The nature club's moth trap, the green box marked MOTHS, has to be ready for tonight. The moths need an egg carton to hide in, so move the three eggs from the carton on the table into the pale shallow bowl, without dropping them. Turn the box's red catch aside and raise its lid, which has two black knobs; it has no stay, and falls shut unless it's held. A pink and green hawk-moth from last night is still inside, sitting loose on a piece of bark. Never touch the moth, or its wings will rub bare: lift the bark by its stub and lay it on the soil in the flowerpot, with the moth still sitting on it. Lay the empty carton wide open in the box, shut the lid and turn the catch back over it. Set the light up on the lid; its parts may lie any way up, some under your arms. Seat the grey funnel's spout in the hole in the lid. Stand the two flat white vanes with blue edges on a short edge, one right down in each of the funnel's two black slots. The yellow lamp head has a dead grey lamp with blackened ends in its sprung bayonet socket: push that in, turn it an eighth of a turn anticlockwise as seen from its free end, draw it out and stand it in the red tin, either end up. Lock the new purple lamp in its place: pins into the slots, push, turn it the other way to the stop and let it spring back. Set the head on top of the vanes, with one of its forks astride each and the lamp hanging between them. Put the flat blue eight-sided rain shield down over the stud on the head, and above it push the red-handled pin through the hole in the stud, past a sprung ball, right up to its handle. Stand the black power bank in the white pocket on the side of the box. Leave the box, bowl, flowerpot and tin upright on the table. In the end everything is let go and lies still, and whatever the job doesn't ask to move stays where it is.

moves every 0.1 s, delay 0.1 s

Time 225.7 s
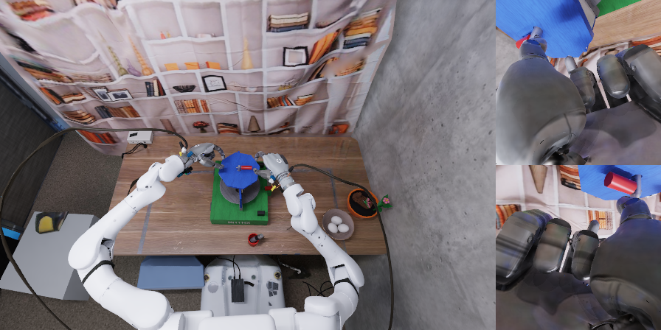C560 R511733386454580537487535407033e594753276 L474738391548587489500513599034e380704287

hold
hold
hold
hold
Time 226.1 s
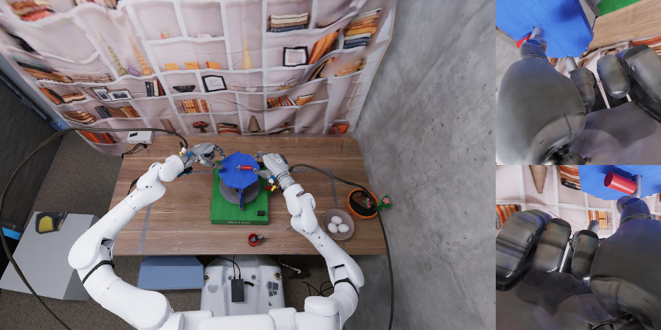C560 R511733386454580537487535407033e594753276 L474738391548587489500513599034e380704287

done
